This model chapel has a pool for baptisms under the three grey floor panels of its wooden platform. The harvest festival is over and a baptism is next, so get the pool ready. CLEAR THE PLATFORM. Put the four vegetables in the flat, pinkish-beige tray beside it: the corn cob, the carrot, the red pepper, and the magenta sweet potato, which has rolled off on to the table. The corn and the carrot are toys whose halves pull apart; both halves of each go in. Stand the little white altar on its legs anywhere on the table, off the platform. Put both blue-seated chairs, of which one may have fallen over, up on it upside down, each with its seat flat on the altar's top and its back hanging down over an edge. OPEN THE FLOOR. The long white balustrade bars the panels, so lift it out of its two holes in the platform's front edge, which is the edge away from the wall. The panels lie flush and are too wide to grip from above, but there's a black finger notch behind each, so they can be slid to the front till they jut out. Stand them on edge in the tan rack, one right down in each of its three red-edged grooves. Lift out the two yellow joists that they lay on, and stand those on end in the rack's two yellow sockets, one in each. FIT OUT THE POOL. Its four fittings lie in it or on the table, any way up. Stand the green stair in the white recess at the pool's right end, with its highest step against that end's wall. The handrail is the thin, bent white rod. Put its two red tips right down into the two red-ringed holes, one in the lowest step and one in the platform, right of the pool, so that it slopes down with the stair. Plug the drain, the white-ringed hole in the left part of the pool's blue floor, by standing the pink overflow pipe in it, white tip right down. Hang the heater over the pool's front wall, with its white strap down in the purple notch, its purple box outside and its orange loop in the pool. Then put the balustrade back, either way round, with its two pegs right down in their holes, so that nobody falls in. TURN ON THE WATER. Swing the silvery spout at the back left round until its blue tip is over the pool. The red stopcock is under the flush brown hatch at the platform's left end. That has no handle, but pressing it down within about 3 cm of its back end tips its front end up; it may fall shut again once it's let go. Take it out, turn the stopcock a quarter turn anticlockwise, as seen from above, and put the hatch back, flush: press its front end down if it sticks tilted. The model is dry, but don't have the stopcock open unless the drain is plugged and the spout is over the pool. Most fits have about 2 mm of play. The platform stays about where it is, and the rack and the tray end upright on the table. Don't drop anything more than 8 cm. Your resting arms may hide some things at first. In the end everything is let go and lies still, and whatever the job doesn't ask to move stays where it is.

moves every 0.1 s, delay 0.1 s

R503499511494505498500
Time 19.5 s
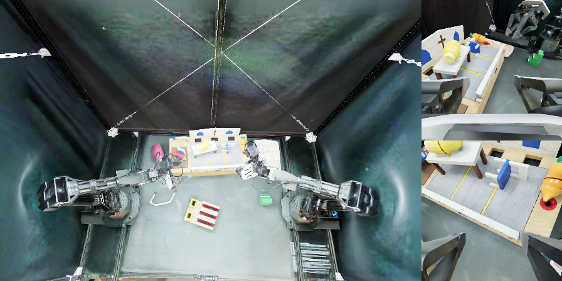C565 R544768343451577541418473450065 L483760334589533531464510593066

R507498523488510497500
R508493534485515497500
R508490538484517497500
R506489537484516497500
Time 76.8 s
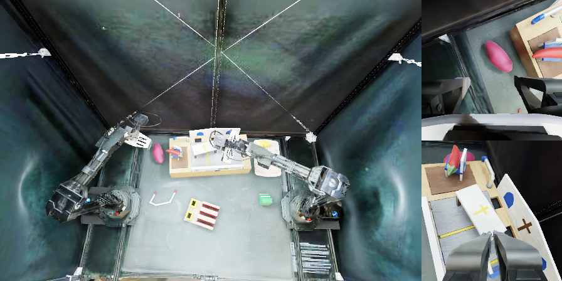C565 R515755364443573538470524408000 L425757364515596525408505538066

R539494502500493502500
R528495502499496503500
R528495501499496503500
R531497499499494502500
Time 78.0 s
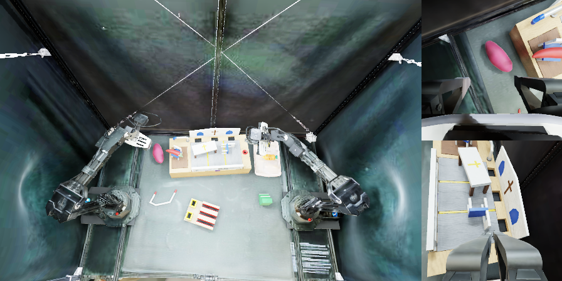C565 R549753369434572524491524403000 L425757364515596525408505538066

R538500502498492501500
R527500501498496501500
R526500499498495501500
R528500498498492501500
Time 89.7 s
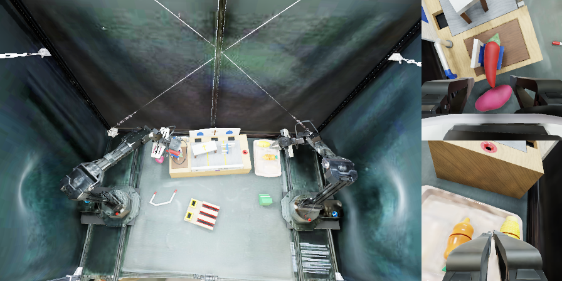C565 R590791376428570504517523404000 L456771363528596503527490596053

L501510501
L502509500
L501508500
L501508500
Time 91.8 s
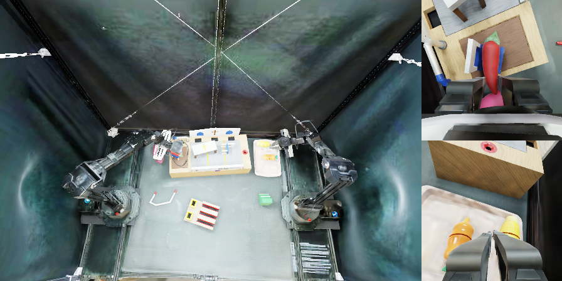C565 R590791376428570504517523404000 L457776362528596502527490596016

L500466502
L501461503
L501471503
L501482503
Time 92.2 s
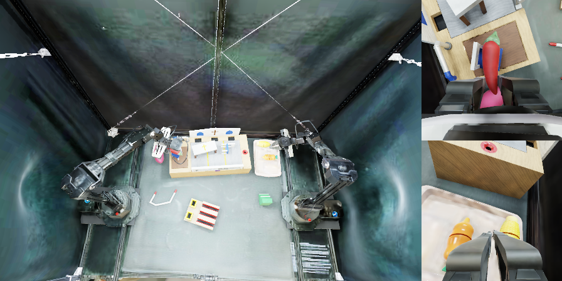C565 R590791376428570504517523404000 L457768362527596500528492596016

L501490502
L501491503
L501494502
L500495502
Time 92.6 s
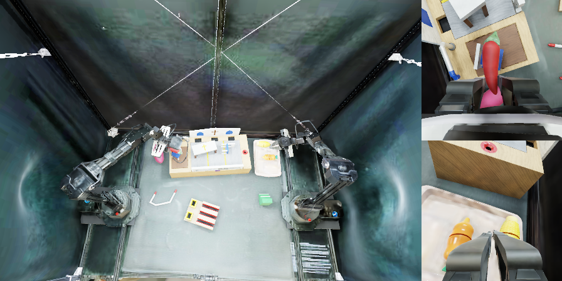C565 R590791376428570504517523404000 L457766362527596501527491596016

L500495501
L500495501
L500496501
L500496502
L500496501
L500496501
L500496501
L500496502
L500496501
L500496502
L501496501
L501497501
L500497501
L500497501
L500497502
L501497502
L501497501
L501498501
L500497501
L500497501
L500498501
L513499493
L526501485
L536502479
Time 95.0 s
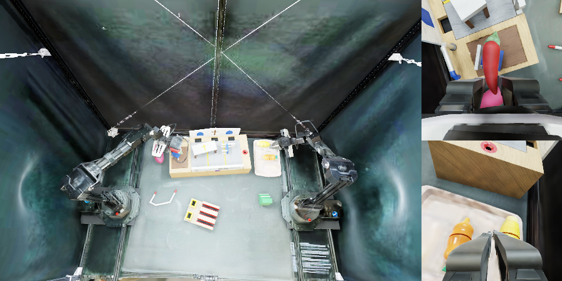C565 R590791376428570504517523404000 L459765361528596502526491596016

L527503485
L526503486500499500490
L529504485
L536505480
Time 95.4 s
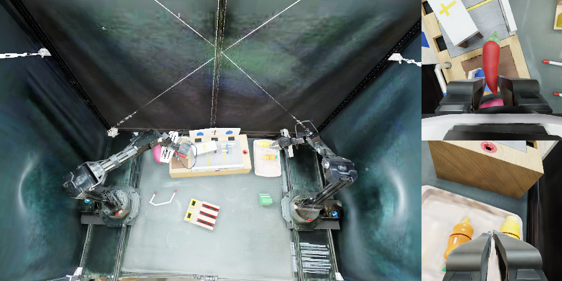C565 R590791376428570504517523404000 L469766355528596502525490596016

L528504484
L527503486501500500490
L530504485
L535504480500499500490
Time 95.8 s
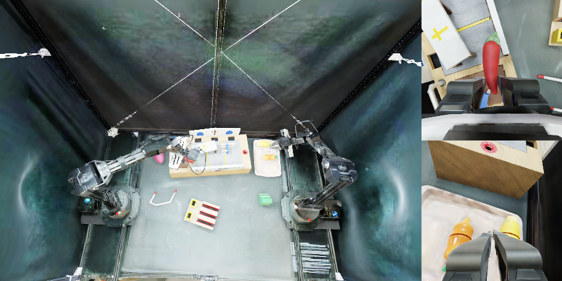C565 R590791376428570504517523404000 L479767349527596503524490597016

L527503484
L527503486501499500490
L530503485
L536503480
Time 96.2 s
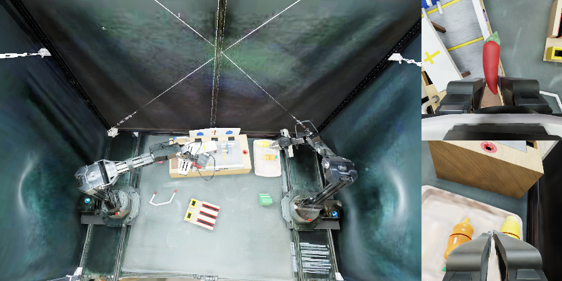C565 R590791376428570504517523404000 L488769343527596503523490597016

L528502484
L528502485501500500490
L531503484
L535503480500498500490
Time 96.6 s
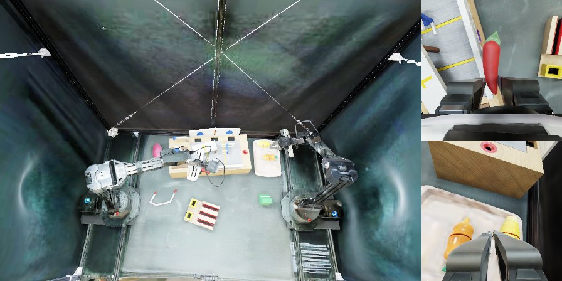C565 R590791376428570504517523404000 L499770337527596504522490597016

L527502483
L526503485
L530503485
L535505481501499499490
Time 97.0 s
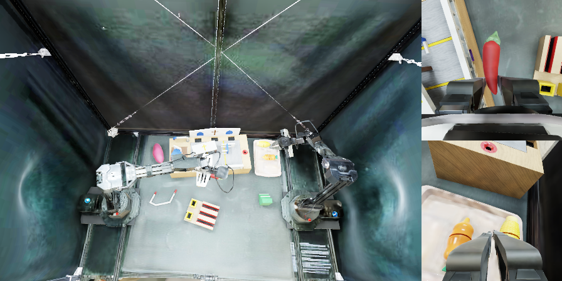C565 R590791376428570504517523404000 L509772330526596504521490597016

L526503483
L524509485
L526515487501499499490
L529521484
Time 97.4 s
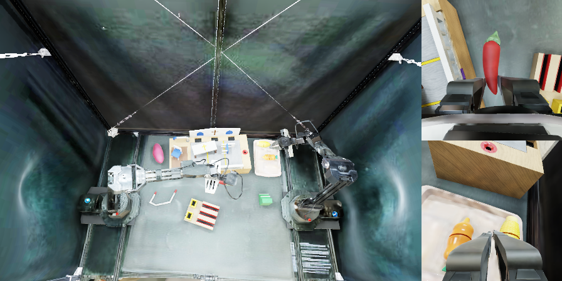C565 R590791376428570504517523404000 L518775324526597504520490597016

L522512488
L514519493
L508527498
L506537500
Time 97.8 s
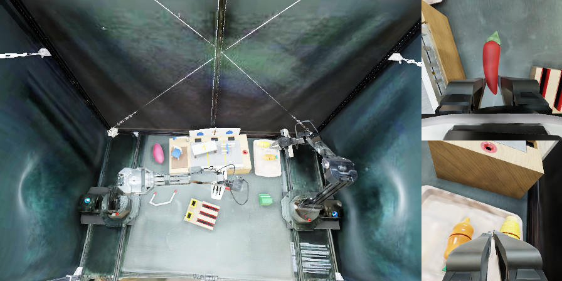C565 R590791376428570504517523404000 L524783320526596505520490597016

L502528500
L500527500
L500527499
L499528500
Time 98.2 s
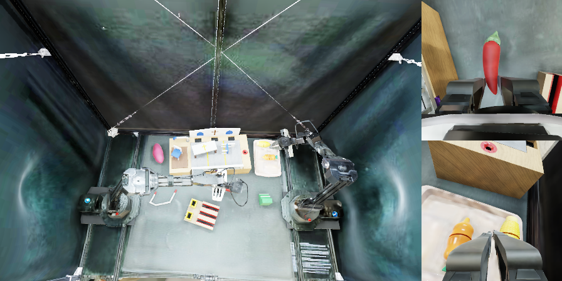C565 R590791376428570504517523404000 L526793320527596505520489597016

L499523500
L499514500
L498512500
L498511500
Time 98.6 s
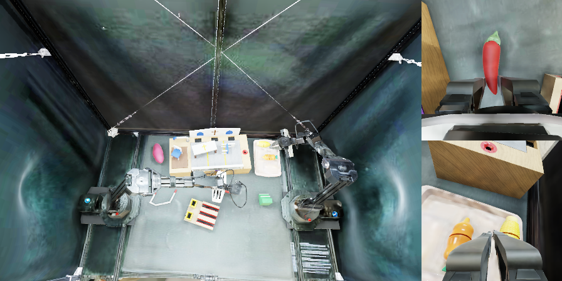C565 R590791376428570504517523404000 L526800320527596505520489597016

L499512500
L499510500
L499510500
L499509500
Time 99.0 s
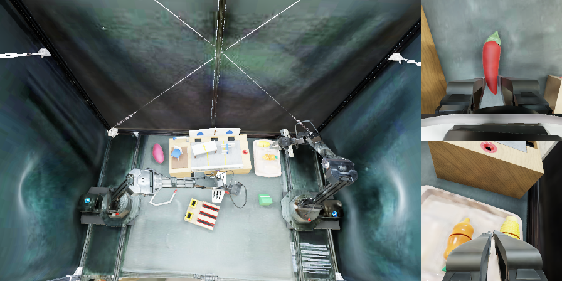C565 R590791376428570504517523404000 L526804320527596505520489597016

L498509500
L498507500
L498504500
hold
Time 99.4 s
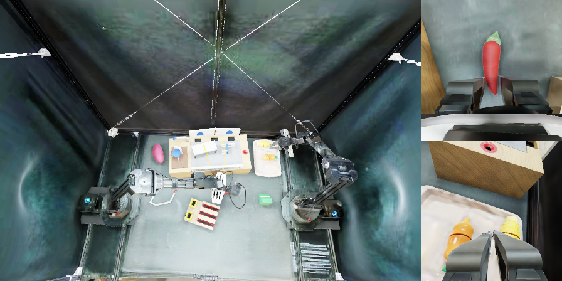C565 R590791376428570504517523404000 L525806320527596505520489597016

hold
hold
hold
hold
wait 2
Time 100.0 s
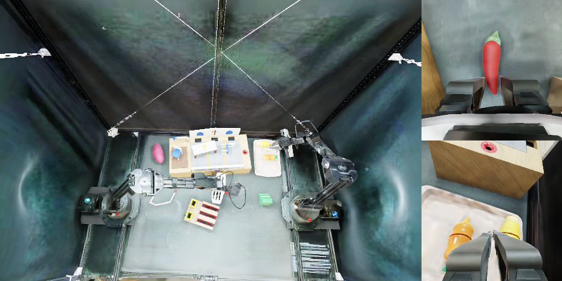C565 R590791376428570504517523404000 L526807320527596505520489597016

hold
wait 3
L500499500500499501520
L501498500500499500520
L502498500500500499515
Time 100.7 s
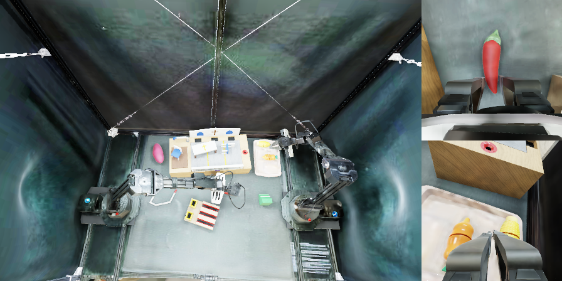C565 R590791376428570504517523404000 L524807320526596506519489598025

L504498500
L504498500
L503498500
L503498500
R499478496 L499480499
R498456492500501499500 L495461498
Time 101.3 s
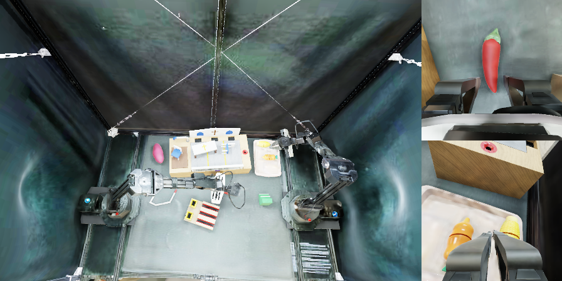C565 R590790376428570504516522404000 L524807320525597506519489598033

R490441485501502496500 L495442498
R483440479500502494500 L499433497
R475455475500502492500 L502435499
R473470474499503491500 L503440500500502497500
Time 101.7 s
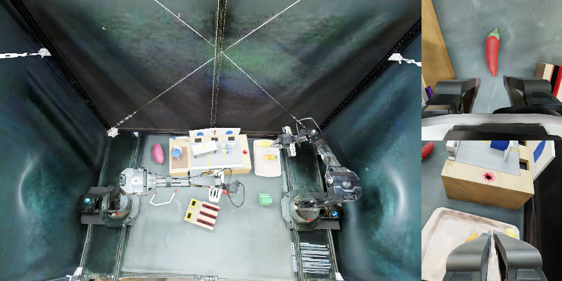C565 R587774370432573504513518402000 L521792319523597506519490598033

R472480474499504491500 L503444502501502497500
R482489482500503494500 L504461502501501497500
R481496481499503493524 L495467507501504497500
R478500477498506492524 L485468512501508497500
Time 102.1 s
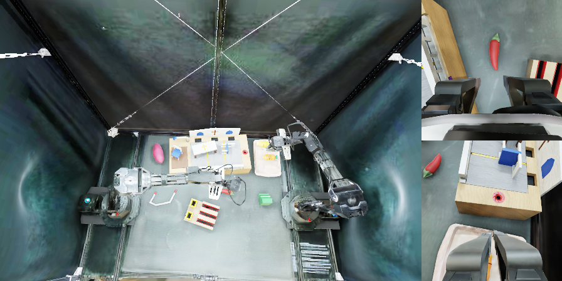C565 R578767362440580505511514402003 L520778319523597505521490597033

R470499471497505490517 L477465518501509497500
R479499479499502493500 L483476516500505498500
R481500481499503493511 L480485517500506498500
R479500480499506492511 L473491518501509499500
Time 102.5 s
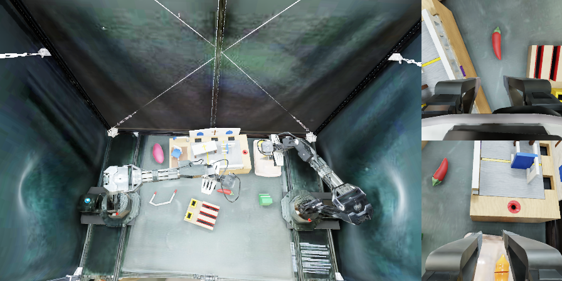C565 R570768354449586504506508400025 L513770323524597503530489595033

R470499474499505491506 L467490522501511499500
R478497483501502494500 L478492518501506499500
R478495485501502494510 L478494517501506499513
R476494484500505493510 L473496517501509499513
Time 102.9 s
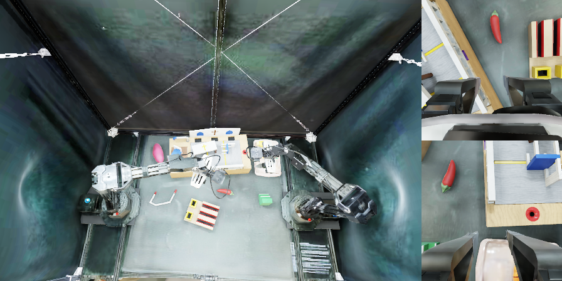C565 R563769346459591504500504400035 L503768328523597501541489590036

R469495476499505492507 L467496522501511499508
R477497483500502494500 L478496518500506498500
R477497485500502494507 L477497518500506499505
R475498483498505492507 L474498518501509499505
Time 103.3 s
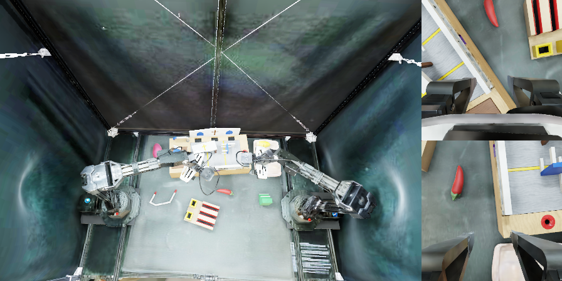C565 R555769338468595504493502400044 L493768333523597499552489585047

R468498475498505491500 L467498522501511499500
R476498483499502494500 L477499517500506499500
R477502485500502495500 L476499516500506500505
R475507485499505494500 L473500517501509500505
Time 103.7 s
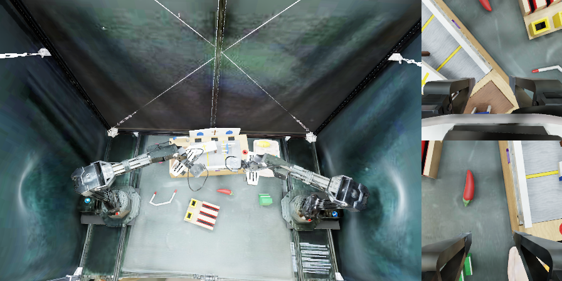C565 R548770331478598502487499401050 L483767338523597497562488578051

R470510477498504493500 L466500521501510500500
R477506483499501495500 L476500517500506500500
R483514489500502497500 L476500516500506500505
R484523492500503497500 L472501517500509501505
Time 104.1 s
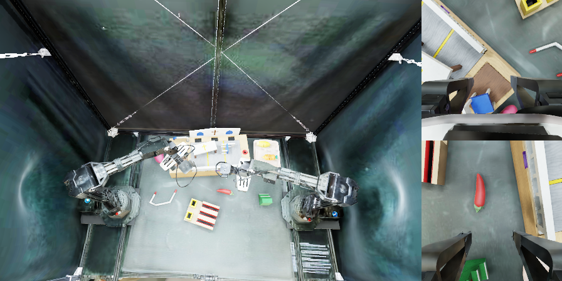C565 R541774324487599500482497402050 L473767344522598495570488570055

R482531490500503497500 L466501522500510501500
R486521493 L476501516500506500500
R491523497 L476501515500506500505
R495531500 L473501517500509500505
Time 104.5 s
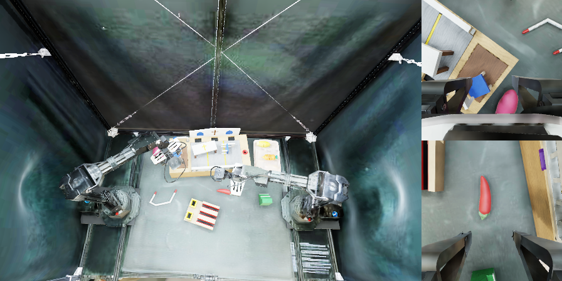C565 R537783321491600499479497402050 L463767349520598494578488561060

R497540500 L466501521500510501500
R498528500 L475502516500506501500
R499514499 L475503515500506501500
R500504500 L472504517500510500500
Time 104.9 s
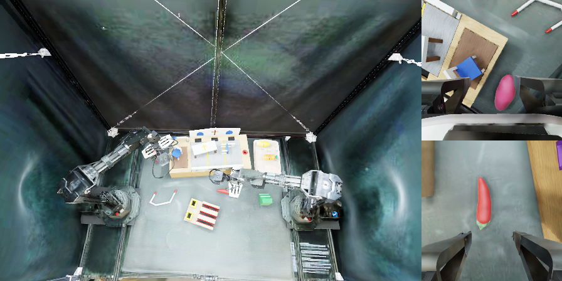C565 R536793321491600499478497402050 L453766354518598493585488551063

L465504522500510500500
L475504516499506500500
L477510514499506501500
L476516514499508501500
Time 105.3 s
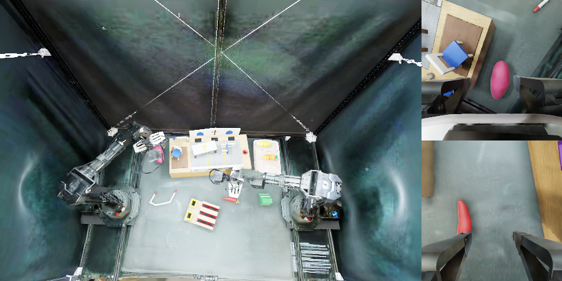C565 R536794321491600500478497402050 L443767359517598491590488541063

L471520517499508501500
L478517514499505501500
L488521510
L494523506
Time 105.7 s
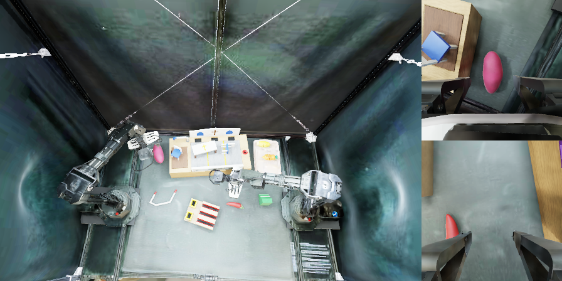C565 R536794321490600500479498402050 L434771363516598490594488532063

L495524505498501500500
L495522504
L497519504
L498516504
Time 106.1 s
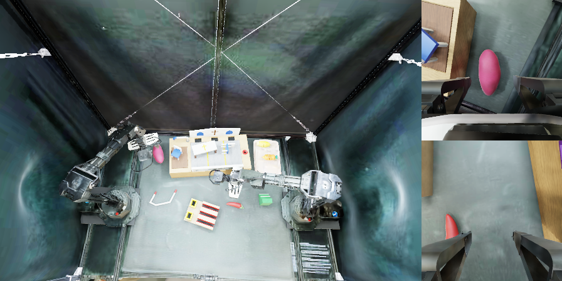C565 R536794321490600500479498402050 L433777364515598490595488530063

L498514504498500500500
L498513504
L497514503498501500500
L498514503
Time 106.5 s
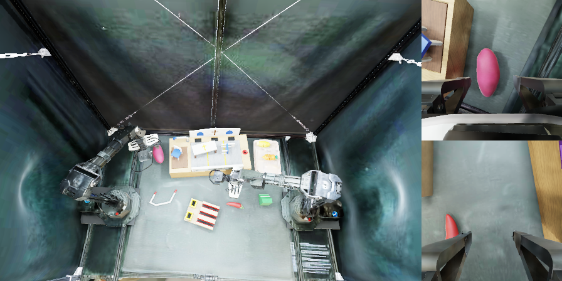C565 R536794321490600500479498402050 L432780364515598490595488530063

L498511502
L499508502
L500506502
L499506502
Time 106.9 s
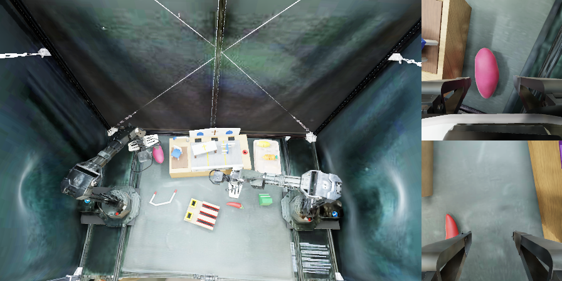C565 R536794321490600500479498402050 L432782364515598490595488529063

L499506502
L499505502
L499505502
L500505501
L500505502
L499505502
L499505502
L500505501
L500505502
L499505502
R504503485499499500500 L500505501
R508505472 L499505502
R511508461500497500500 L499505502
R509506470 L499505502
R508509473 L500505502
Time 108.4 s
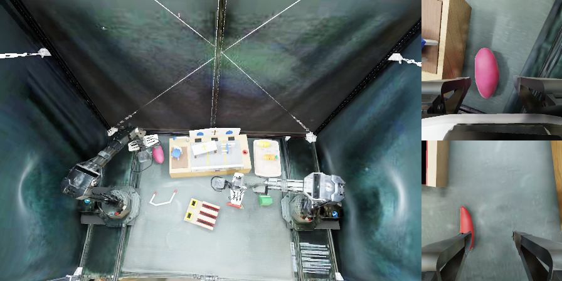C565 R538796311491600500480498402050 L432782364515598490595488529063

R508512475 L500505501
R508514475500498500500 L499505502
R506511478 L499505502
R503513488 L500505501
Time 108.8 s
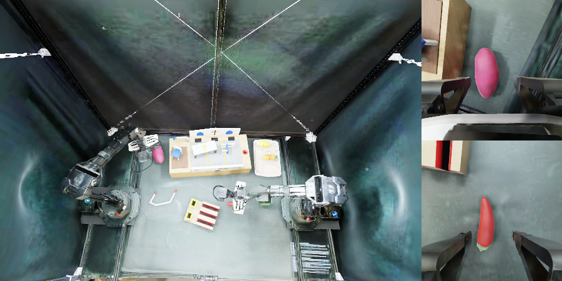C565 R541799303491600500482498402050 L432782364515598490595488529063

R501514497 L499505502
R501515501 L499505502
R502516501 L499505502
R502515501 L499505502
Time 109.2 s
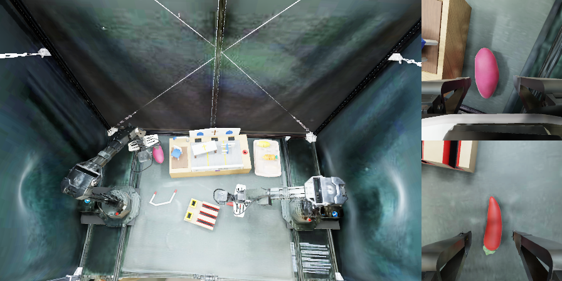C565 R541802300489599500483498402050 L432782364515598490595488529063

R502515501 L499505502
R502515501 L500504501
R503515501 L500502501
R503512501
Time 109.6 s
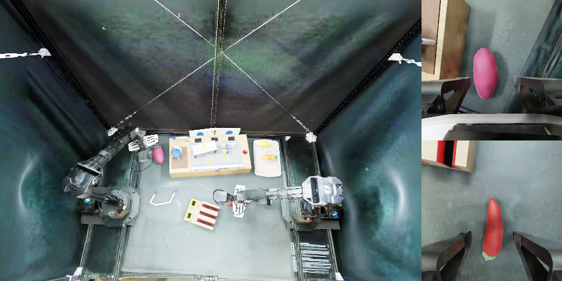C565 R540805301489599500483498402050 L432783364515598488595489529063

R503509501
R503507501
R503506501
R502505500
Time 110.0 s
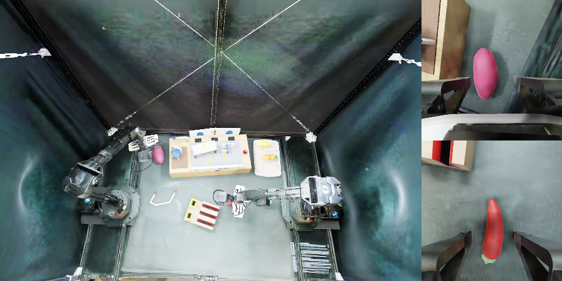C565 R540807301489599500483498402050 L432784364515598488595489529063

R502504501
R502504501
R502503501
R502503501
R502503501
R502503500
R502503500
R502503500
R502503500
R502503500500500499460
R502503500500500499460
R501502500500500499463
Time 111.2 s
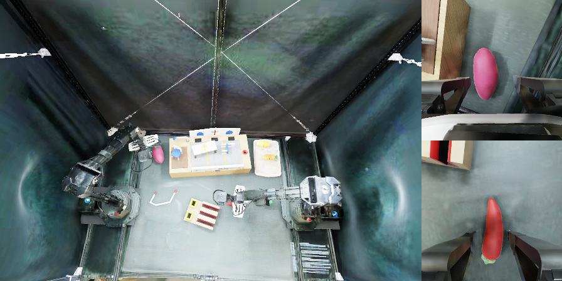C565 R541807301490599500482498402030 L432784365515598488595489529063

R501502500500500499478
R501502500500500499479
R502502500500500499479
hold
R501479500
R501456500
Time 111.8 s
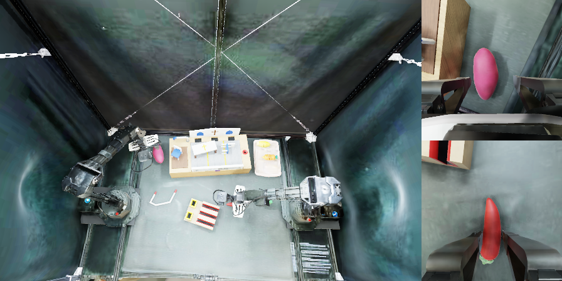C565 R541807301491600500482498402022 L432784365515598488595489529063

R499437503
R498430506
R506435517
R514441530500499503490
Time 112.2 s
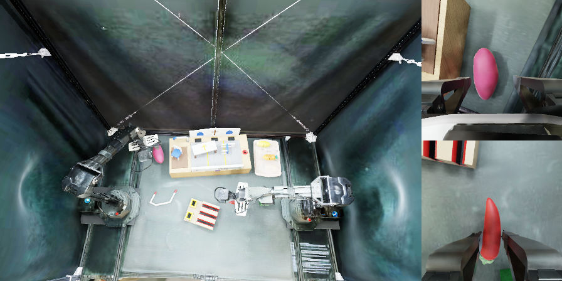C565 R543790301493600500483499401022 L432784365515598488595489529063

R518458538
R519472538500500502490
R519482536
R512488524
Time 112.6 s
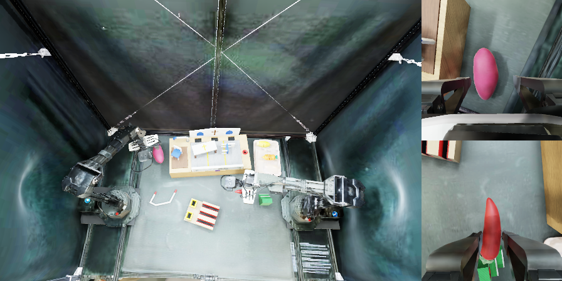C565 R550777313492600499485498401022 L432784365515598488595489529063

R514493525500500502490
R518496528
R523497535500499501490
R517498525
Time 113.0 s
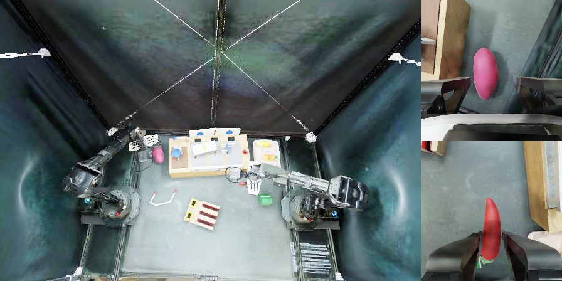C565 R555775322491600499487498401022 L432784365515598488595489529063

R517498524
R519498527500499501490
R524498535
R517499525
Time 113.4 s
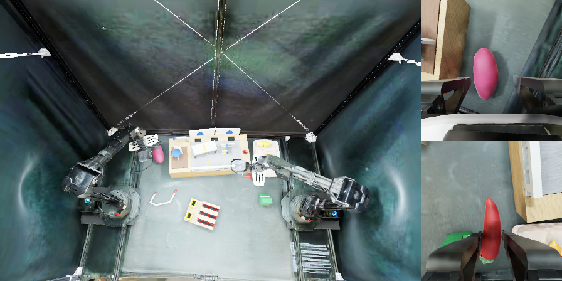C565 R561775331491600499489498401022 L432784365515598488595489529063

R517499523500500500490
R518499526
R524499534499499500490
R516498526
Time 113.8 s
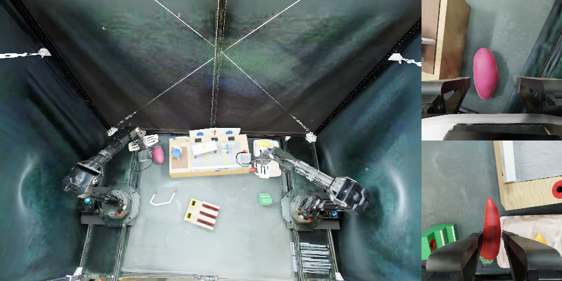C565 R568775340491600499490498401022 L432784365515598488595489529063

R515498526
R515497530500499501490
R521497537
R514497528
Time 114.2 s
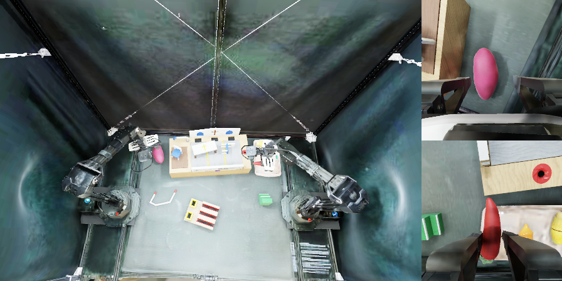C565 R574776349491600497492497400022 L432784365515598488595489529063

R514498527501500502490
R515499531
R521500538501499501490
R515499528
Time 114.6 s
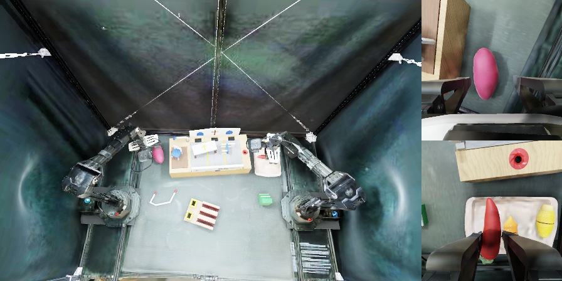C565 R580776358491600497493497400022 L432784365515598488595489529063

R513504527
R513510529
R518515535500500501490
R514523530
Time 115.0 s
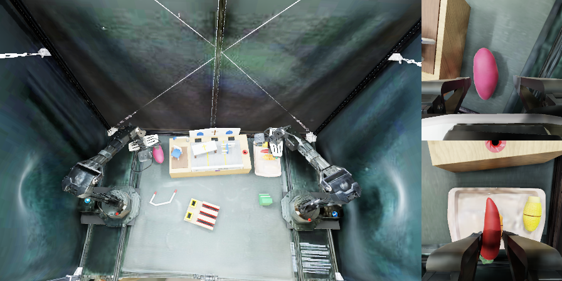C565 R586779367491600497494496400022 L432784365515598488595489529063

R508531522
R503536517
R502526509
R502525505
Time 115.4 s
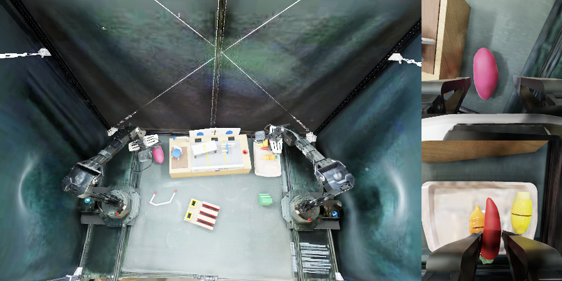C565 R588789374490599498494497400022 L432784365515598488595489529063

R502525503
R502526503
R502523502
R502519501
